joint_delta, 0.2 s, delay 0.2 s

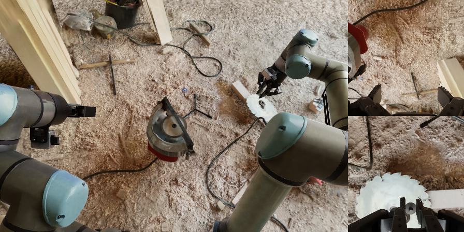R joints 70 -56 74 -96 -82 40, 672 -335 121, -13 21 -97, 86 50 -1, 19. L joints 73 -127 112 -103 -82 -14, 371 337 419, 47 1 -88, 0 100 1, 88. Camera 77 37 976, 47 3 -88, 6 -100 0

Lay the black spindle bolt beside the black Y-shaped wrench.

R515480510484486518481
